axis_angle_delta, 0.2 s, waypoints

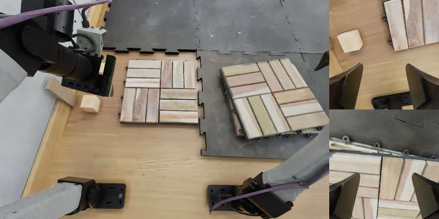R 365 -539 132, 11 -23 -97, -96 -27 -5, 87. L 287 199 181, 41 -10 -91, -25 -97 -1, 71. Camera 58 3 560, 40 1 -92, 1 -100 -1

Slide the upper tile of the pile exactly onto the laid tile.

right position: -0.5 -1.1 -1.7; rotation: 0.19 0.50 -0.84 4.8
left position: 0.0 0.0 0.0; gripper: 7.2
